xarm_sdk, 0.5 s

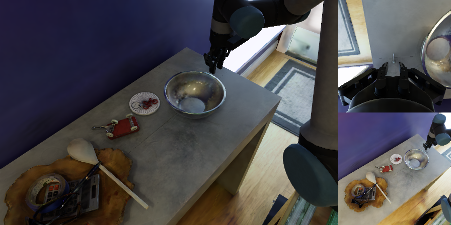R 502 -204 58, -1 0 -100, 14 99 -1, 32. Camera 161 483 662, 42 -51 -75, -77 -63 0
arm.set_servo_cartesian([502.2, -203.6, 57.8, -179.7, -0.3, 172.1])
arm.set_gripper_position(322)

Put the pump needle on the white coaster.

arm.set_servo_cartesian([503.0, -204.6, 29.1, -179.6, -0.1, 173.8])
arm.set_gripper_position(321)
